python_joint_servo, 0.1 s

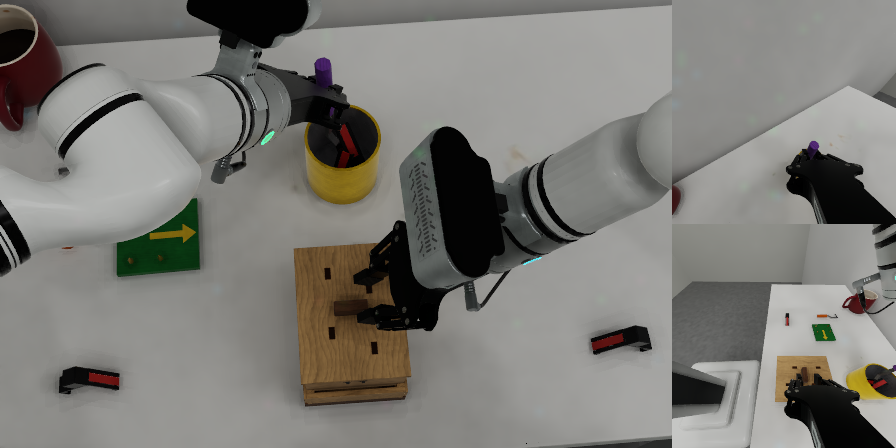R joints 39 105 70 79 67 -74 -236, 316 -16 126, 1 56 -83, 100 -3 0, 28. L joints -54 -102 -49 -66 -43 39 154, 505 10 154, 53 -40 -75, -57 -82 4, 14. Camera 101 35 795, 39 -4 -92, -9 -100 0
right.servo_j([0.674, 1.835, 1.222, 1.378, 1.164, -1.290, -4.126])
right.gripper.move(0.028)
left.servo_j([-0.949, -1.773, -0.855, -1.154, -0.750, 0.676, 2.696])
left.gripper.move(0.014)

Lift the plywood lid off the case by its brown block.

left.servo_j([-0.932, -1.795, -0.830, -1.063, -0.803, 0.582, 2.778])
left.gripper.move(0.000)
